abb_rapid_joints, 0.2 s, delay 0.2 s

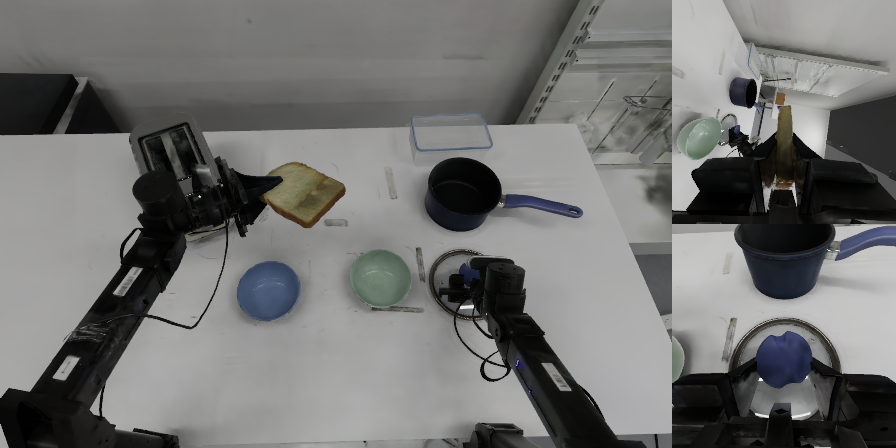R joints -3 71 35 -8 1 0, 338 -321 35, 70 -4 -72, -5 -100 0, 54. L joints -12 90 74 11 54 -95, 408 74 300, 42 -90 -6, 16 1 99, 14. Camera -1 -21 862, 51 -1 -86, -2 -100 0
T_ROB_R: MoveAbsJ [-2.9,70.9,35.0,-8.0,1.0,-0.3], vmax, fine, tool0;
T_ROB_R: g_MoveTo 53.8;
T_ROB_L: MoveAbsJ [-12.0,89.5,73.8,11.2,53.8,-94.5], vmax, fine, tool0;
T_ROB_L: g_MoveTo 13.8;

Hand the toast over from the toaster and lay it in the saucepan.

T_ROB_R: g_MoveTo 29.9;
T_ROB_L: MoveAbsJ [-15.6,90.2,67.8,29.2,54.3,-107.4], vmax, fine, tool0;
T_ROB_L: g_MoveTo 11.5;
